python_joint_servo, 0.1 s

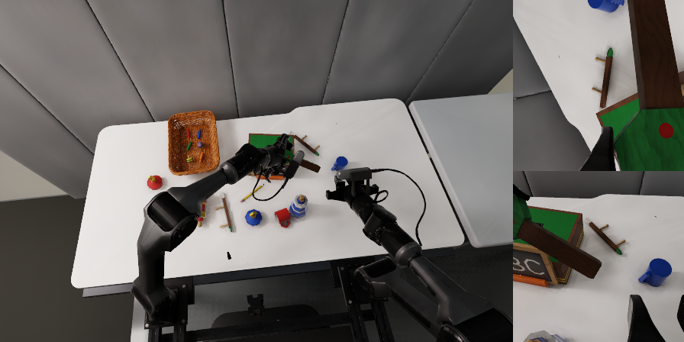R joints 14 53 -19 -58 12 64, 274 -259 213, 84 5 -55, 5 -100 -2, 28. L joints -46 115 -92 -2 26 89, 384 -104 188, 42 -52 -74, -58 48 -66, 60. Camera -80 21 982, 47 -3 -88, -9 -100 -1
right.servo_j([0.251, 0.923, -0.327, -1.007, 0.204, 1.119])
right.gripper.move(0.028)
left.servo_j([-0.802, 2.004, -1.607, -0.030, 0.455, 1.552])
left.gripper.move(0.060)

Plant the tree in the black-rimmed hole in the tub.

right.servo_j([0.254, 0.914, -0.327, -1.011, 0.200, 1.129])
right.gripper.move(0.029)
left.servo_j([-0.833, 2.051, -1.772, 0.321, 0.558, 1.650])
left.gripper.move(0.047)
